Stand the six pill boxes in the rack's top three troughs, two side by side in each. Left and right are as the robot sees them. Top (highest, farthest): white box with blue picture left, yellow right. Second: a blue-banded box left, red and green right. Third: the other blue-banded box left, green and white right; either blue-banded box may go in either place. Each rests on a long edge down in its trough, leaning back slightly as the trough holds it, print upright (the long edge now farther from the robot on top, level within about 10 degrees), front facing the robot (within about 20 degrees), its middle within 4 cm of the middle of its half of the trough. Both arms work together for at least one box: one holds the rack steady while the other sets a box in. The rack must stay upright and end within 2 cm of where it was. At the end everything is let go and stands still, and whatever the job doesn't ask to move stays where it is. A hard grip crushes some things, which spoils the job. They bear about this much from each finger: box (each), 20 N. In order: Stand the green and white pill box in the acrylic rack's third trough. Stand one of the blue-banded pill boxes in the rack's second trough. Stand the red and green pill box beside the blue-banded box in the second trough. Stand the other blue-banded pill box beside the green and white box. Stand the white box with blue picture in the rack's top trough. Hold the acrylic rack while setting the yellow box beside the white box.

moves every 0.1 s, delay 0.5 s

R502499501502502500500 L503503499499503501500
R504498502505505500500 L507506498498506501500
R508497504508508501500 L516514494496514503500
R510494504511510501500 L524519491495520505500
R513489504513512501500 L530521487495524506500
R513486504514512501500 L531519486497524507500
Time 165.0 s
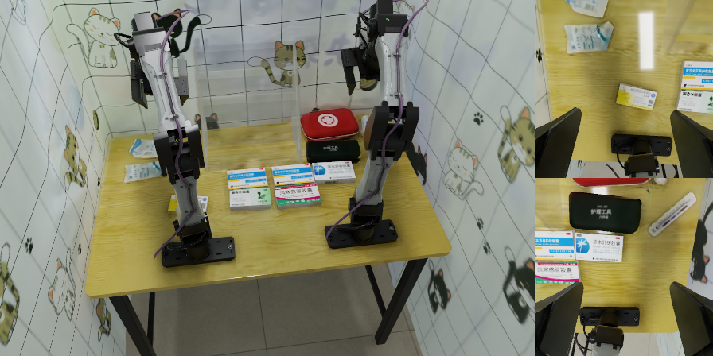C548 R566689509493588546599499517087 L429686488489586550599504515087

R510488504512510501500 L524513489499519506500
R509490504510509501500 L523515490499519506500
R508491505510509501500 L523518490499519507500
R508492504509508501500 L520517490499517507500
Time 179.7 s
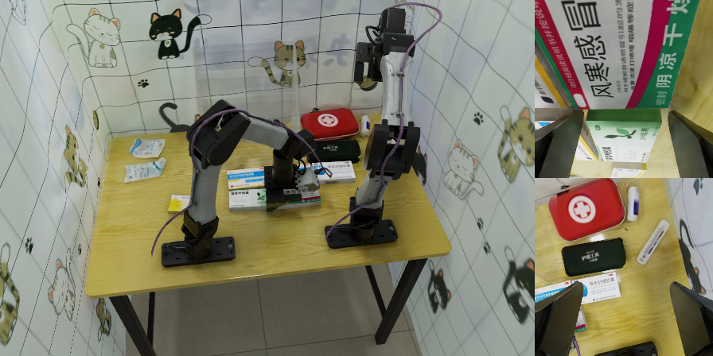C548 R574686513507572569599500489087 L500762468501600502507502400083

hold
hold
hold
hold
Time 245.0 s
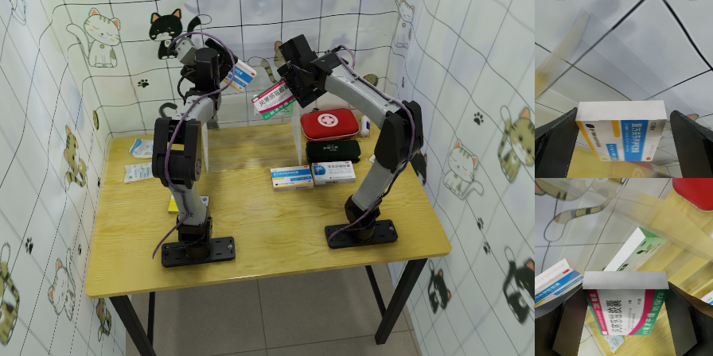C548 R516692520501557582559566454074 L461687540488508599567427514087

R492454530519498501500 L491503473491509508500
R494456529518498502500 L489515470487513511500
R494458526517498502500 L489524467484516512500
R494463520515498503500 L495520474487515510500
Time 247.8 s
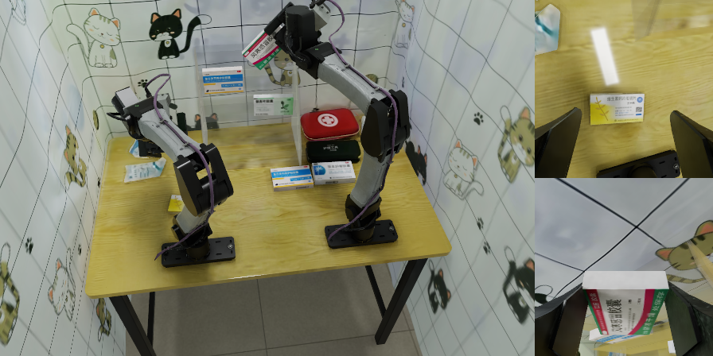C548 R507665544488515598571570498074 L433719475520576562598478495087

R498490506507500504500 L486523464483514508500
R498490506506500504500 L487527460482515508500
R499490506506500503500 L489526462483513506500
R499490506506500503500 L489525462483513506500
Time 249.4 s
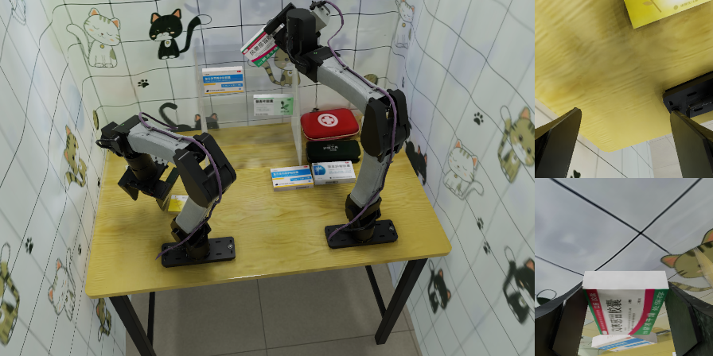C548 R506665546487509599569572502074 L418738445507598518591501459087

R500497499 L497503492495503502500
R500497500 L498502494496502501500
R500497499 L499502495497501500500
R500498500 L499502495
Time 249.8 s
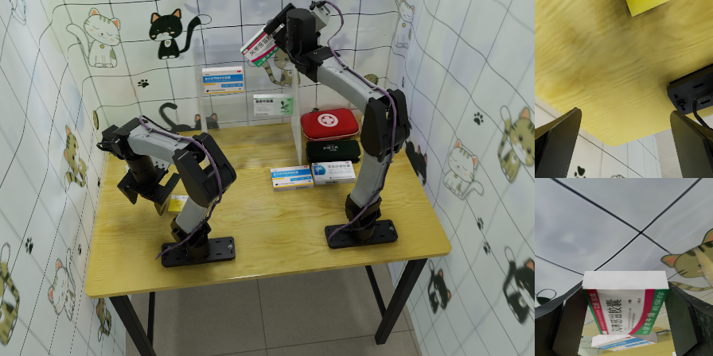C548 R506665546487509599569572503074 L417740443505599513589501455087

R500499500 L500502496
L500502496
L500501497
R500502500 L501501498
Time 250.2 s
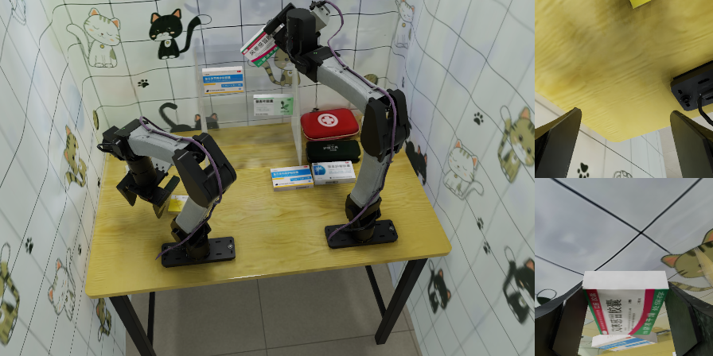C548 R506665546487509599569572503074 L416741442504599511589502454087

R500503500 L501501498
R500503500 L501501498
R501502499 L501501499
L502501499
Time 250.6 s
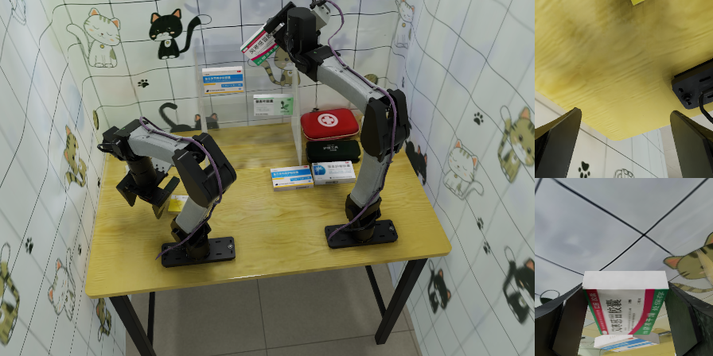C548 R506664546487508599569573503074 L416741441503599510588502453087

hold
hold
hold
hold
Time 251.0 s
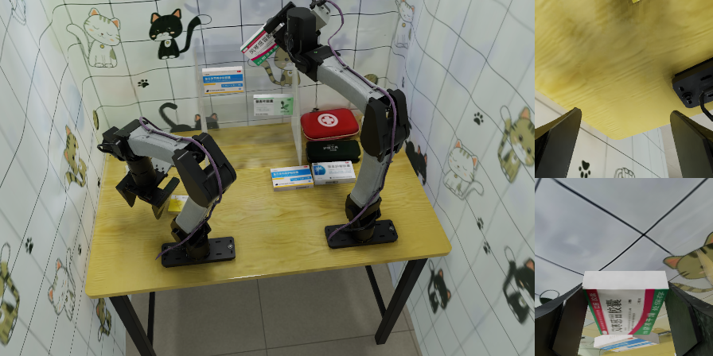C548 R506664546487509599569572503074 L416741441503600509588502453087

hold
R501503500
R502506501
R502509502
R503512502
R503513502
R503510502
R502506501
R501504499503500501500
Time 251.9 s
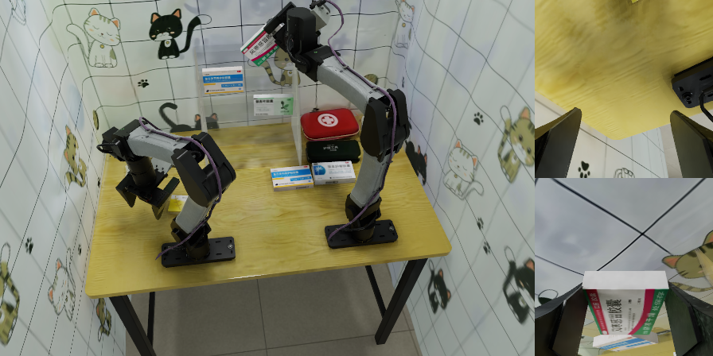C548 R507665547487509599569572502074 L416741441504600509588501453087

R501502498503500502500
R501501498504500502500
R501501497504500502500
R501500497504500502500
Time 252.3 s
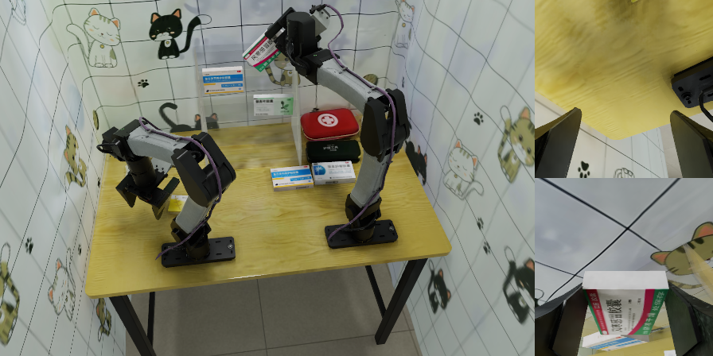C548 R507670547488512598571571500074 L416741441504600509588501453087

R502498496504500502500
R502497496504500502500
R502497496504500502500
R502497495504500502500
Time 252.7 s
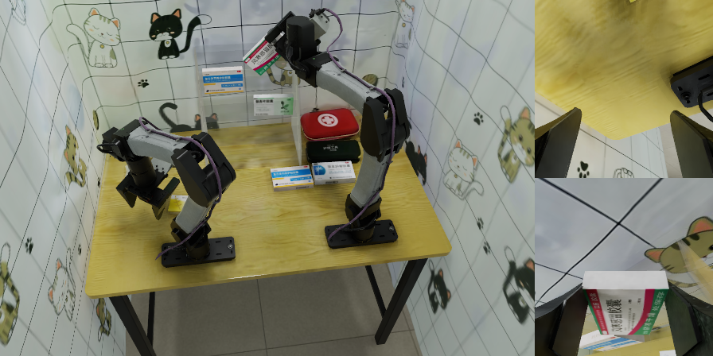C548 R507673548488513598571571500074 L416741440504600508588500453087

R502497495505500502500
R502496495505500503500
R502496494505500503500
R502494494505500503500
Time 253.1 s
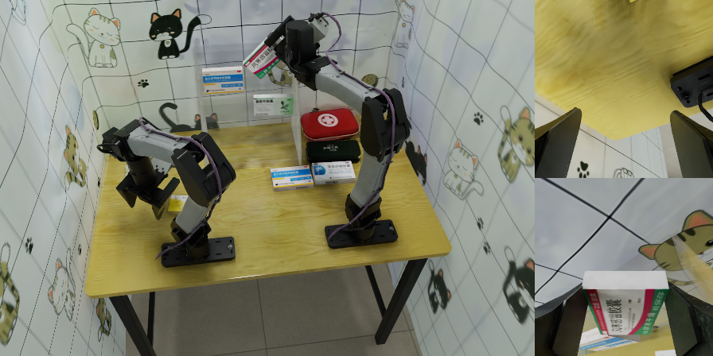C548 R507676548488513598571570499074 L416741440504600508588500453087

R502493494505500503500
R502493494505500503500
R502493493505500503500
R502493493505500503500
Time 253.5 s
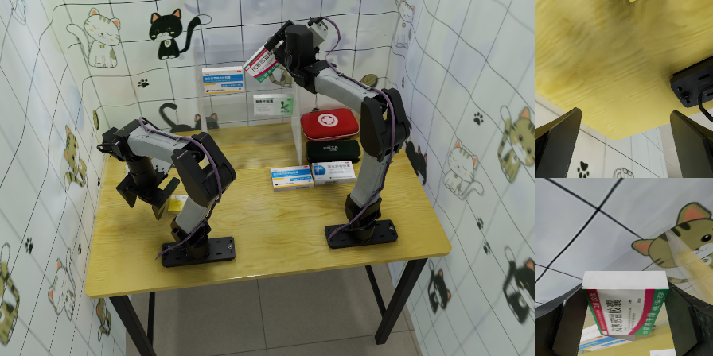C548 R507680548488514598571570499074 L416741440504600508588500453087

R501494493505500503500
R500493493505500503500
R501492493505500503500
R501492494505500503500
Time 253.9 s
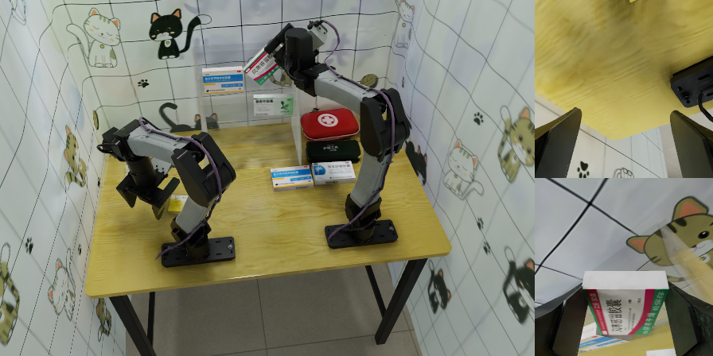C548 R507682548488514598571570499074 L416741440504600508588500453087

R500494494505500503500
R500494493505500503500
R499497493504500502500
R498499493504500502500
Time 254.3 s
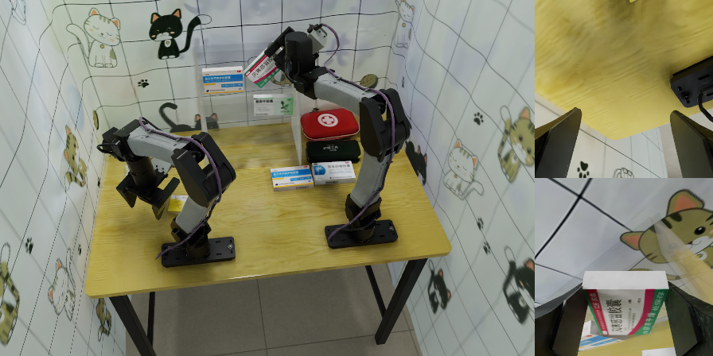C548 R507684548488514598571570499074 L416741440504600508588500453087

R497497493504500502500
R497498493504500502500
R496499493504501502500
R498499493503501502500
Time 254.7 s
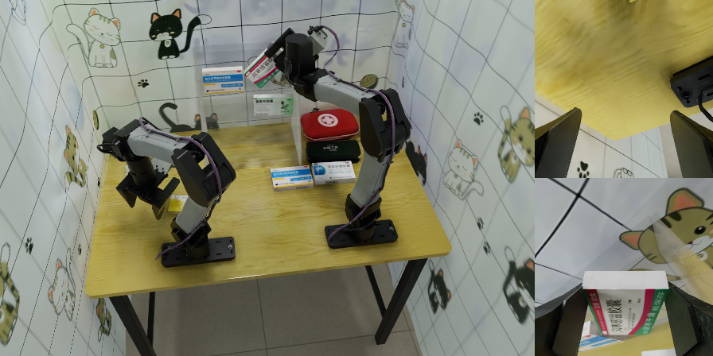C548 R507685548488513598571571500074 L416741440504600508588500453087

R498499494503501501500
R499499494
R499499494
R499499494
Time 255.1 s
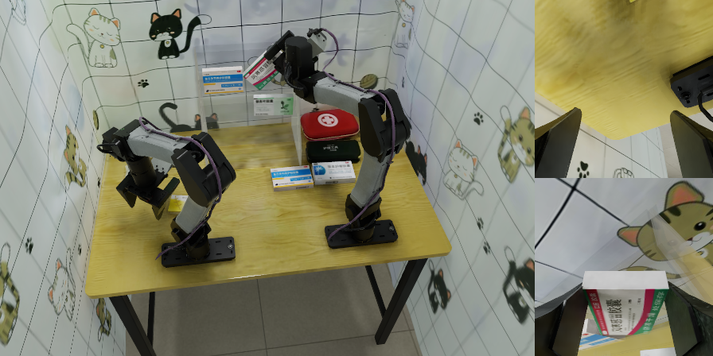C548 R506686547487512598570571501074 L416741440504600508588500453087

R499499494
R500499495
R500499496
R500499497
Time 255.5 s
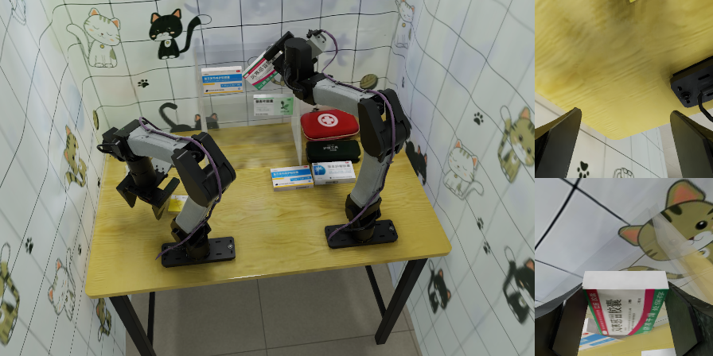C548 R506686547487511599570571501074 L416741440504600508588500453087

R500499498
hold
hold
hold
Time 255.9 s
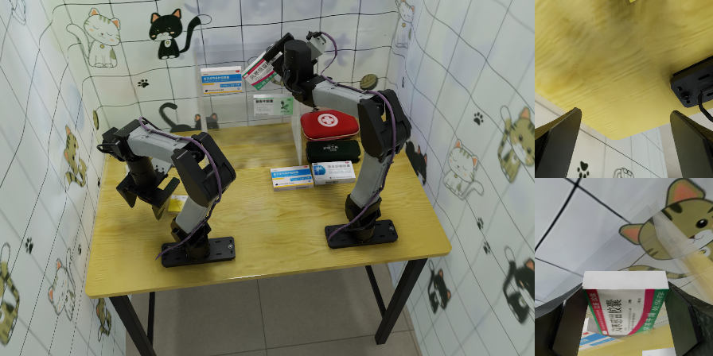C548 R506686546488509599569572502074 L416741440504600508588500453087

R501499500500500500514
R501499500500500500511
R501500500500500500508
R502501500
R502502500
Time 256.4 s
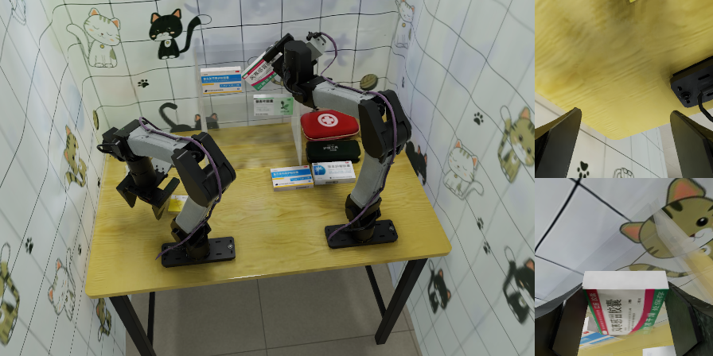C548 R506686546488509599569572502074 L416741440504600508588500453087

R502502499
R504501495
R506499490
R509497481
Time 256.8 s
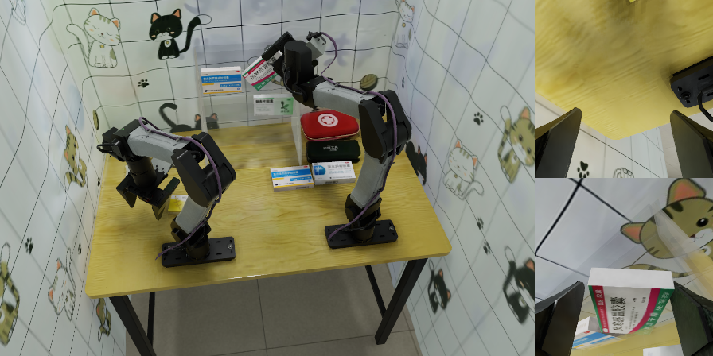C548 R506686546488509599569572502085 L416741440504600508588500453087

R511495475
R511497473499500499500
R512499475498500498500
R509507481496496492500
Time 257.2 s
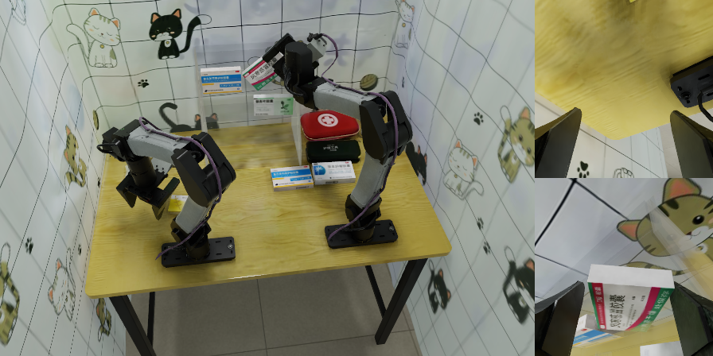C548 R507687545488509599569572502085 L416741440504600508588500453087

R507515484494493486500
R503525487492489480500
R499532487491486477500
R498537487491483475494
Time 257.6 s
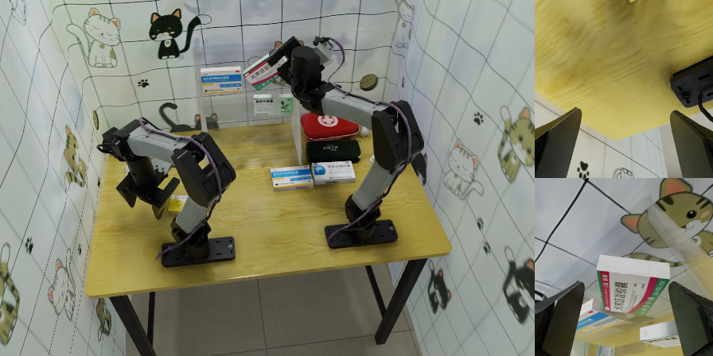C548 R510683536486506599568573505085 L416741440504600508588500453087

R500538487491483474494
R500537486491482474489
R500535485491482474489
R500535484491481474489
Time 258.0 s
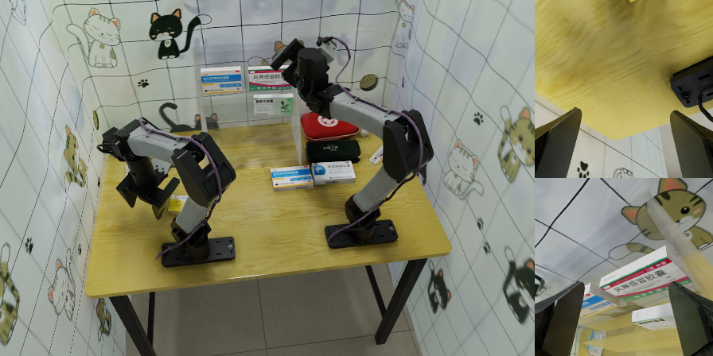C548 R512683530481509598575566508085 L416741440504600508588500453087

R501535484491482474489
R502533483492482474489
R502530483492482475489
R502528484493482475489
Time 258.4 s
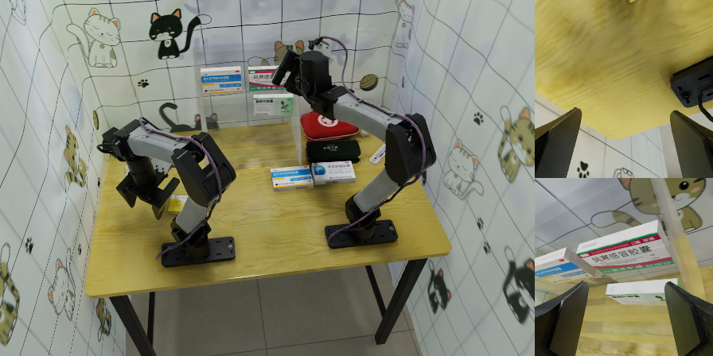C548 R511693526469523592587546518071 L416741440504600508588500453087

R502526484493481476489
R501524485493481476489
R500523485493481476489
R499523486493482476489
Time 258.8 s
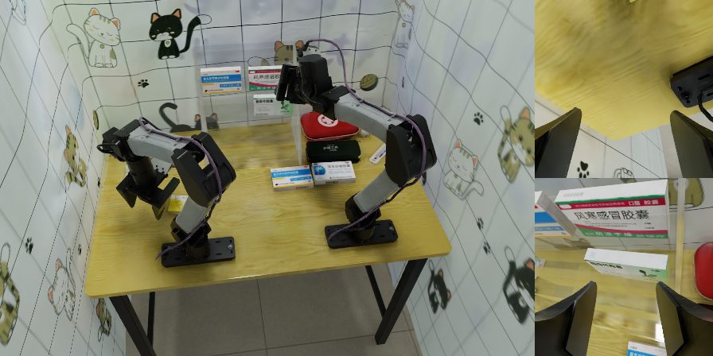C548 R511701521462536585592528529058 L416741440504600508588500453087

R499526486492482476489
R498528485491481476489
R498528485491481476489
R499527485491481476489
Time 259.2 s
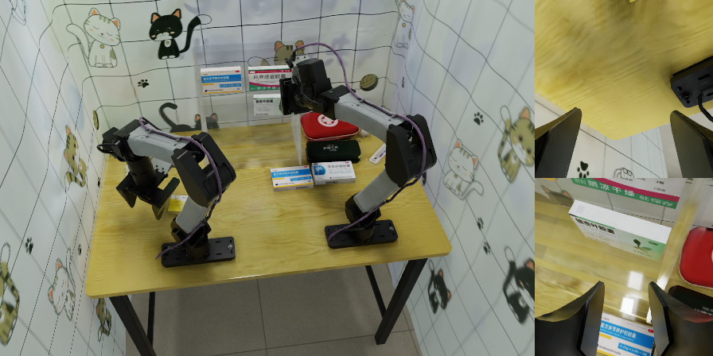C548 R513709516459550576590508543042 L416741440504600508588500453087

R499527484491481475489
R500527484491482475490
R501527484492482475492
R503527485492483475495
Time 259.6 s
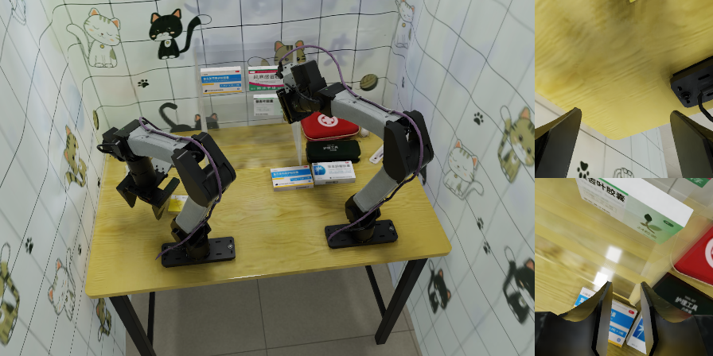C548 R514717511461565565580489559024 L416741440504600508588500453087

R505526486492484474500
R506525487493484474500
R507525487493484473500
R509525486493484473500
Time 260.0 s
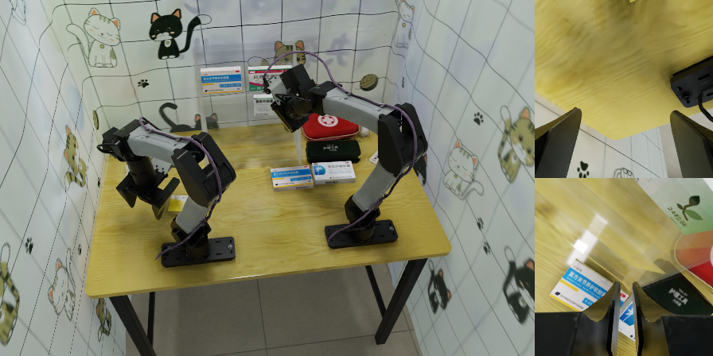C548 R513724505465577553563478574009 L416741440504600508588500453087

R509525487493485473500
R510525487493485473500
R510524487493485472500
R510525487493485472500
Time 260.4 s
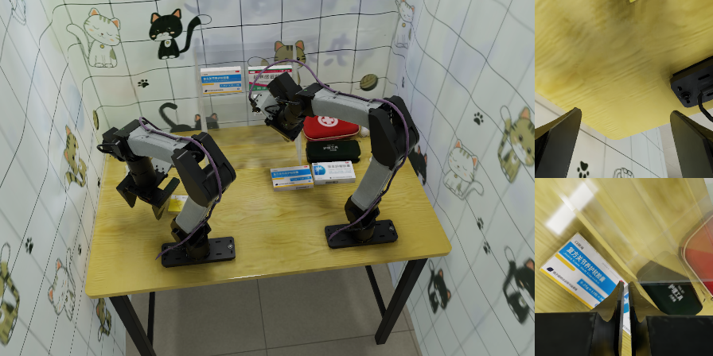C548 R512731501473585544546471584005 L416741440504600508588500453087

R510525487493485472500
R511525491494486473500
R511523495494488475500
R511520499495490478500
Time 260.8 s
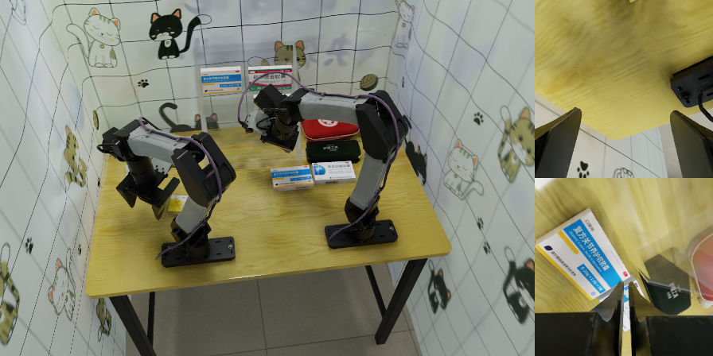C548 R513738496486592537524467591005 L416741440504600508588500453087

R510513500496493483500
R509510501497495487500
R508509502497497489500
R508511502497498489500
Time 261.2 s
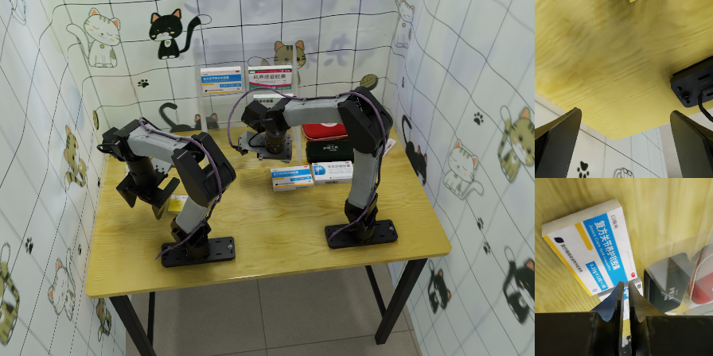C548 R513747492502595531500469595005 L416741440504600508588500453087

R507513502497498489500
R506512503497498490500
R505511504498499491500
R504510505498499493500
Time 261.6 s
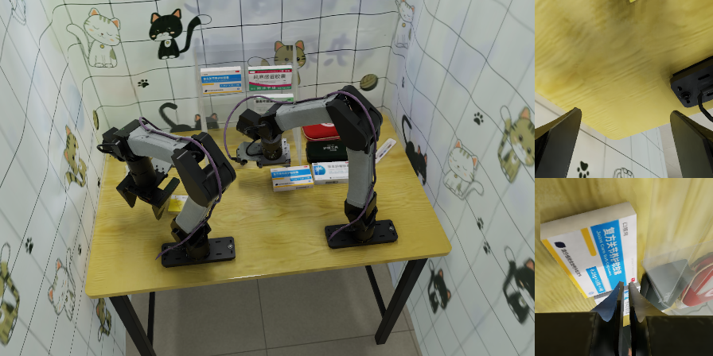C548 R513750493507595530492470595005 L416741440504600508588500453087

R504508504499500494500
R504506504499500494500
R505505503498501494500
R506505502498501494500
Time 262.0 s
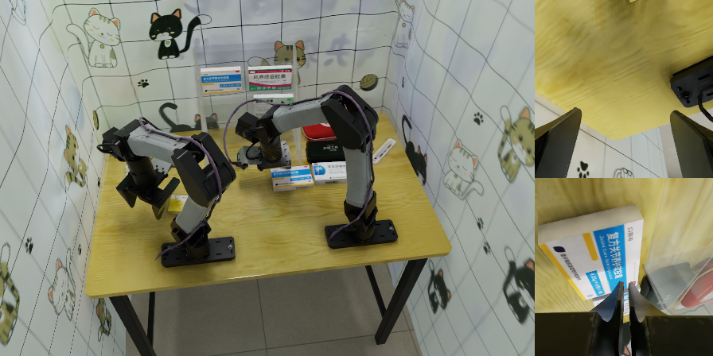C548 R514753493511595529488472595005 L416741440504600508588500453087

R506505502498501494500
R506505502498501494500
R506504501498500494500
R506501499498500495500
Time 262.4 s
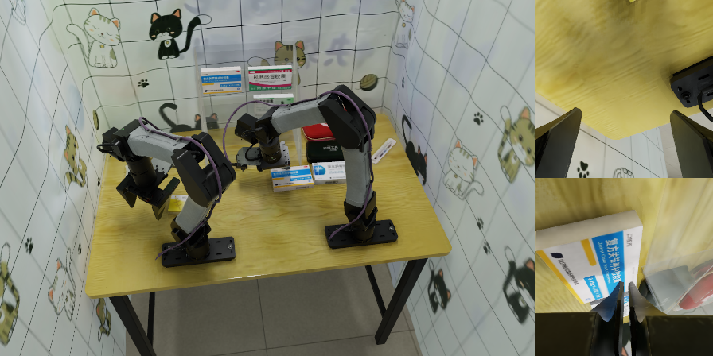C548 R514754494511595530487472595005 L416741440504600508588500453087

R506499498499500496500
R505499498
R504500498
R502501499
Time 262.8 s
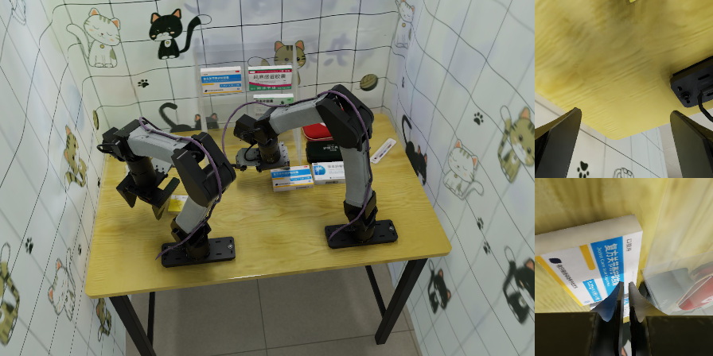C548 R513755494513595529486473595005 L416741440504600508588500453087

hold
hold
hold
hold
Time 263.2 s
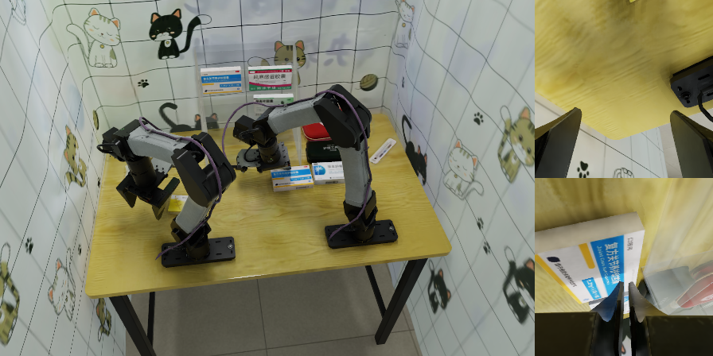C548 R515755494516594529485474595005 L416741440504600508588500453087

hold
hold
hold
hold
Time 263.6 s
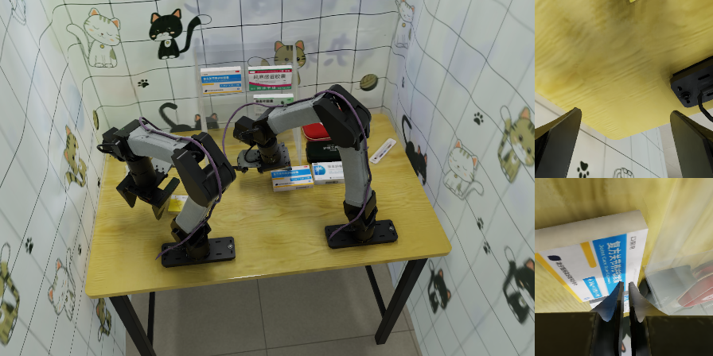C548 R515755494517594528485474595005 L416741440504600508588500453087

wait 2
R499501500
R499503500
R499506500
R499510500
R499512500
R499514500
R500513500
R502512499
R503510497
R504508497
R504508495
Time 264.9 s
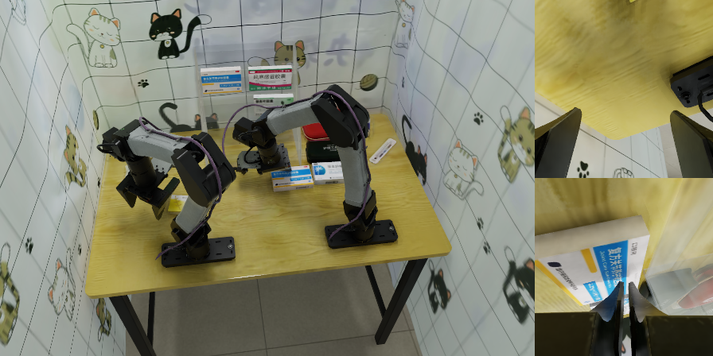C548 R515756494517594528485474596005 L416741440504600508588500453087

R504507493
R504507491
R503506489
R503506487
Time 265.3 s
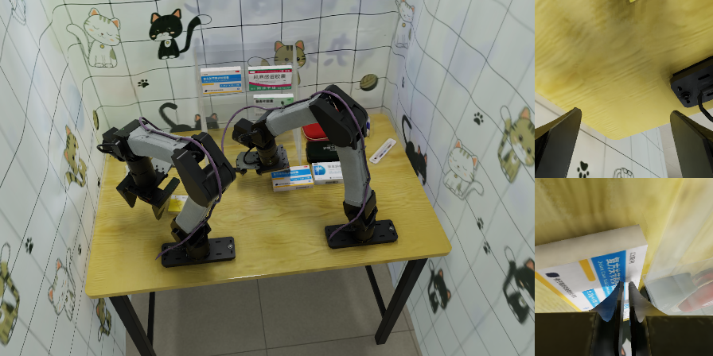C548 R514758495517594529485474595005 L416741440504600508588500453087

R502505486
R502505485
R502504485
R502504484
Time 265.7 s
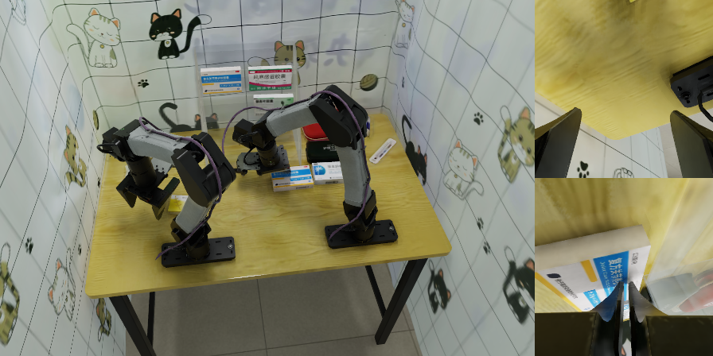C548 R514758494517594528485474595005 L416741440504600508588500453087

R502503483498502502500
R502503483498502503500
R503503483498502503500
R503503483497502503500
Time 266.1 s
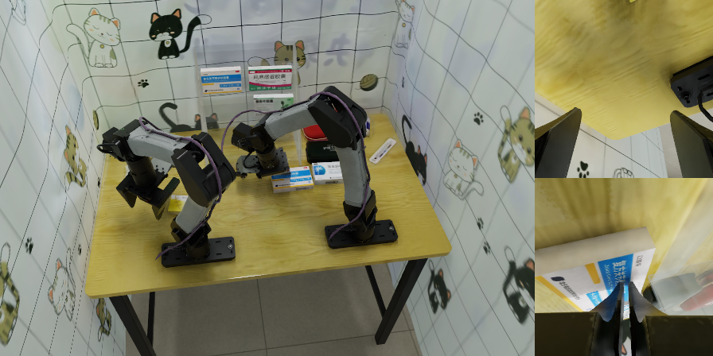C548 R514759492518594529484474595005 L416741440504600508588500453087

R503503485497502503500
R503502486497502503500
R503502486497502503500
R503494486497502503500
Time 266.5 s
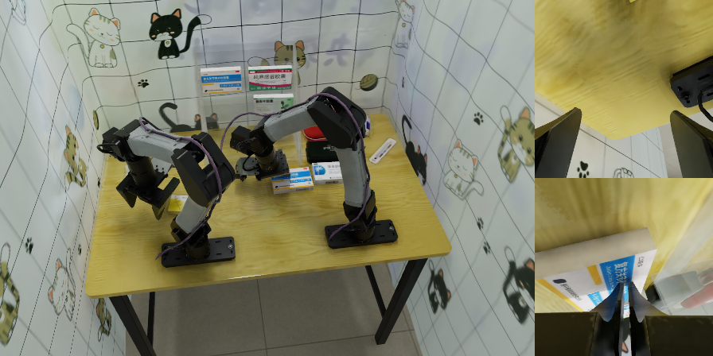C548 R514759491519593531483472595005 L416741440504600508588500453087

R503486486497502503500
R501477487496501503500
R500470489496501503500
R493472488495500506540
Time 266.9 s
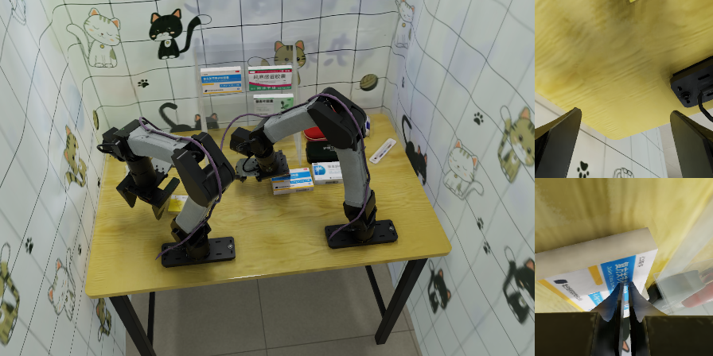C548 R514759490519593531484472594004 L416741440504600508588500453087

R487477486494499508540
R484485481492499509540
R482490478491499509540
R484491482493499508537
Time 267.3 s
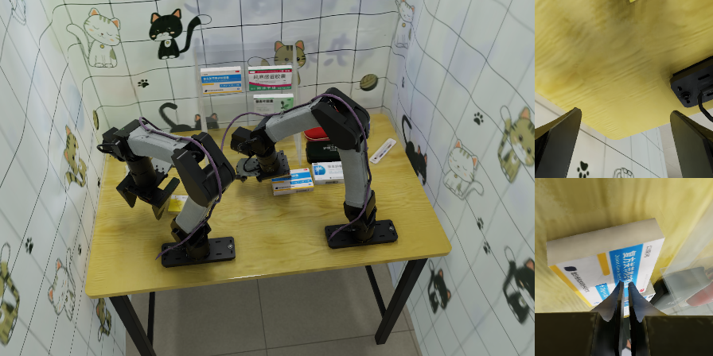C548 R515756488519594528485474595004 L416741440504600508588500453087

R484491484494500508519
R484491486495500508500
R484491487495500508500
R486491488496500508500
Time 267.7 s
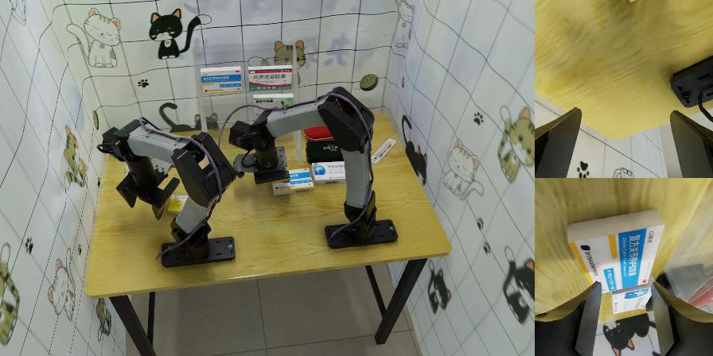C548 R511752484513596523485479597068 L416741440504600508588500453087

R487492490496500508500
R488492490496500508500
R487492491496500508500
R487492492496500508500
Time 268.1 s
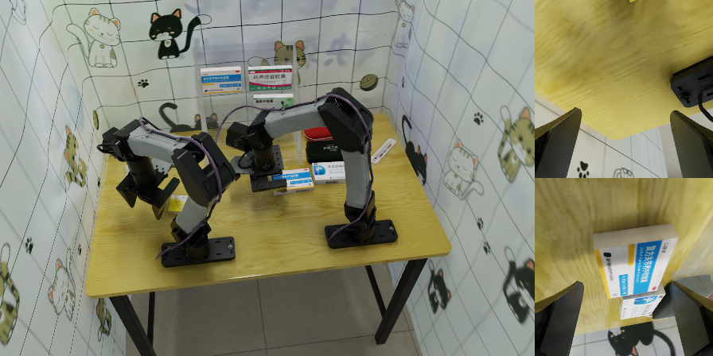C548 R508752480509598518484484597087 L416741440504600508588500453087

R487493493497500508500
R488493495498500508500
R488493497499500507500
R489492498500500507500
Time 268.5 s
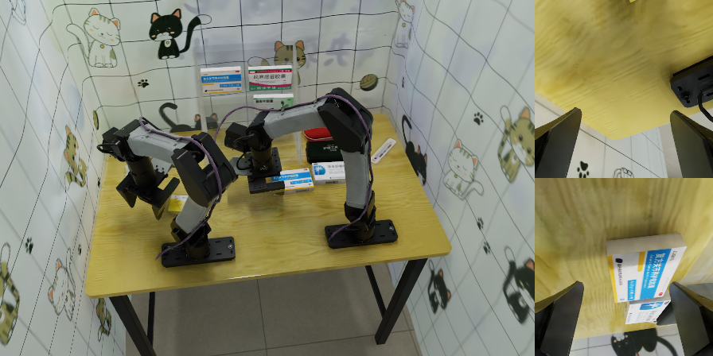C548 R507753477507599514485487598087 L416741440504600508588500453087

R489492499500500507500
R490492499500500507500
R490492499501500507500
R491493500501500506500
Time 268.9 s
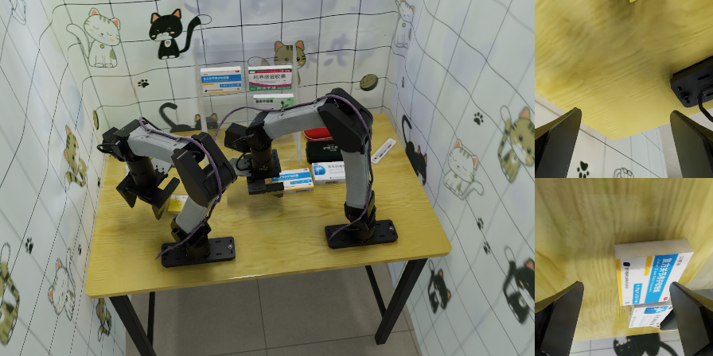C548 R506753476505599511485490598087 L416741440504600508588500453087

R493495500501500504500
R496499500
R498500500
hold
